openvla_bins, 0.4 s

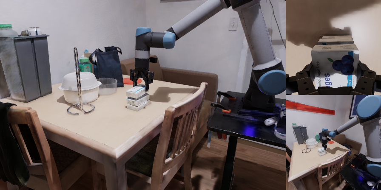R -10 -39 1146, -5 96 26, 83 18 -52, 60. Camera 446, 0 -94 -34

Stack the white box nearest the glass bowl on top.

127 134 134 120 128 134 179
